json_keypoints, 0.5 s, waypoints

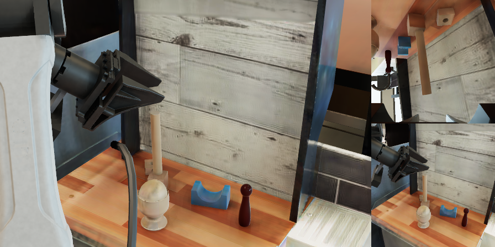R 402 165 187, 60 -55 -58, 75 65 16, 43. Camera -209 -288 531, 74 48 -47, 54 -84 0
{"arm": {"points": [329.5, 231.4, 255.9, 378.2, 144.7, 181.8, 425.0, 185.3, 191.5]}}

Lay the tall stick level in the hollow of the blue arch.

{"arm": {"points": [327.3, 232.7, 237.8, 373.7, 142.2, 166.7, 420.4, 184.0, 171.8]}}
